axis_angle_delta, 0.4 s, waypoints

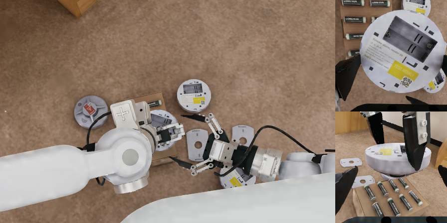R 341 -17 222, 50 85 -18, 86 -45 25, 97. L 357 16 217, 32 -26 -91, -1 -96 27, 96. Camera 102 37 1192, 30 -5 -95, -16 -99 0

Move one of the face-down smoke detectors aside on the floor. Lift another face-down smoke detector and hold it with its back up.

right position: 2.0 3.5 -0.5; rotation: 0.18 -0.98 0.03 0.6; gripper: 9.8
left position: 0.0 0.0 0.0; gripper: 5.5
